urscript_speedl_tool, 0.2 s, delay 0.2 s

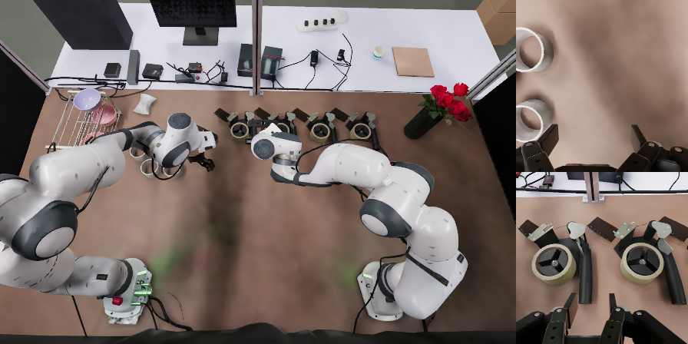R 26 1033 588, -1 82 57, 100 1 0, 43. L -239 1025 450, 0 100 0, 89 0 -47, 87. Camera 1182, 1 92 38, 100 -1 0

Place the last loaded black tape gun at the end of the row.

speedl(in_tool([-0.001, -0.002, 0.001, 0.00, 0.00, 0.00]), a=5) # right
rq_move(131) # right
speedl(in_tool([0.000, 0.000, 0.000, 0.00, 0.00, 0.00]), a=5) # left
rq_move(1) # left
